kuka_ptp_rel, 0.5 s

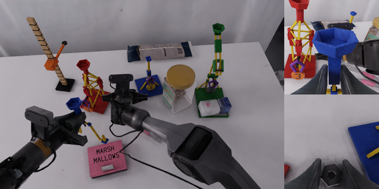R joints 53 148 -118 -56 44 86, 502 72 19, 76 -3 -65, -4 -100 -1, 26. L joints -1 74 -19 52 -43 -49, 316 191 176, 82 -49 -31, -45 -87 18, 13. Camera 3 5 707, 58 1 -82, -4 -100 -4

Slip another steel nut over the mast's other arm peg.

R: PTP_REL {A1 0.46, A2 -11.99, A3 4.50, A4 21.84, A5 1.49, A6 -30.70}
R: GRIP(20.3)
L: GRIP(11.3)
